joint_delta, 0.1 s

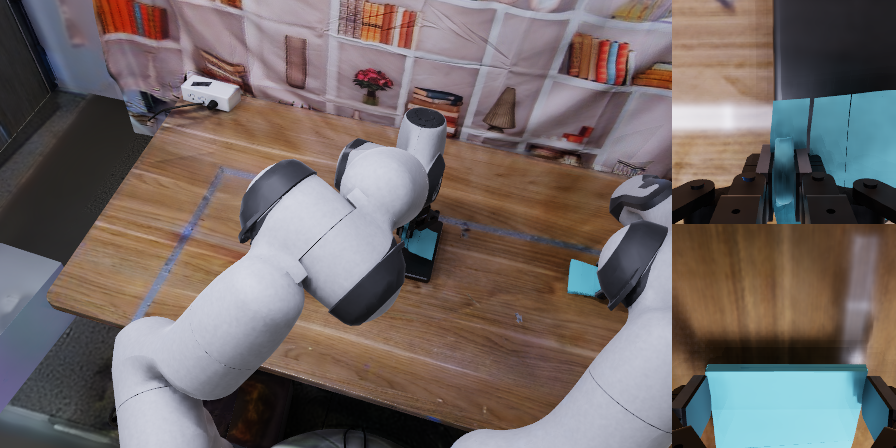R joints -26 42 6 -99 19 131 12, 610 -417 28, -1 33 -94, -100 1 2, 72. L joints -56 38 36 -108 -30 134 -48, 579 14 79, -2 1 -100, 0 -100 -1, 9. Camera -228 -53 1157, 58 16 -80, 28 -96 1

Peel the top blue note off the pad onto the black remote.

R496523503528499498486460 L526538473517474534515491
